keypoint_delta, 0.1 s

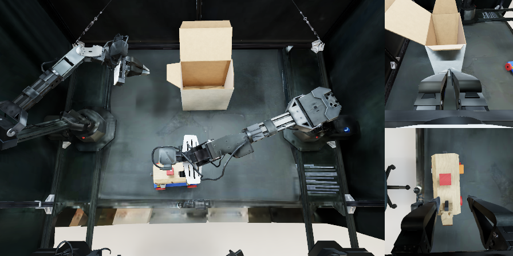R -43 822 126, -46 89 -3, -6 0 100, 46. L -170 765 458, 86 51 1, 0 3 -100, 0. Camera 1022, 0 95 30, 100 0 0

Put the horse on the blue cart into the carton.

R495502485491494494489494503 L499503500500500500499501500
